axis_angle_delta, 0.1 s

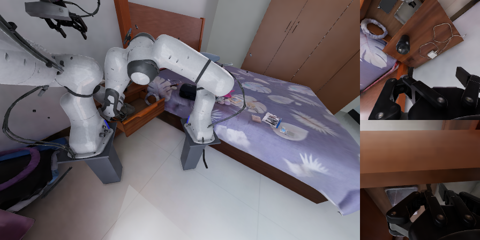R 332 231 -140, 36 -23 -90, 71 70 10, 25. L 350 365 397, 48 -2 -87, 0 100 -2, 88. Camera -507 3 538, 71 -25 -65, -22 -97 12

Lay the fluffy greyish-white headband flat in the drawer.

right position: -0.2 -0.4 1.1; rotation: -0.57 0.25 -0.79 0.1; gripper: 2.5
left gripper: 8.8
